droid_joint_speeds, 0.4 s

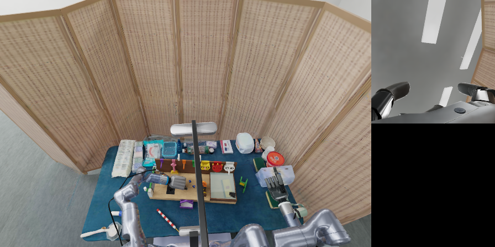R joints 7 -47 -3 -106 -87 86 150, 320 -452 397, 54 2 84, 82 -23 -52, 67, tips -16 86 133, -23 145 135, -28 81 85, -45 82 78, -63 85 73. L joints -71 -90 7 -36 141 67 -16, 420 69 73, 16 4 -99, -20 -98 -7, 74, tips -1 78 137, 12 144 149, 16 84 79, 34 90 74, 51 88 66. Camera -105 22 1252, 69 -2 -73, -5 -100 -2

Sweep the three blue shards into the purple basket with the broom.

[0.00, 0.00, 0.00, 0.00, 0.00, 0.00, 0.00, 0.31, 0.000, 0.000, 0.000, 0.000, 0.000, 0.000, 0.000, 0.000, 0.000, 0.000, 0.000, 0.000, 0.000, 0.000, 0.000, 0.26, 0.29, -0.26, -0.55, -0.10, -0.32, 1.03, 0.68, -0.006, 0.028, -0.028, 0.005, -0.043, -0.003, 0.000, 0.000, 0.000, 0.000, 0.000, 0.000, 0.000, 0.000, 0.000]
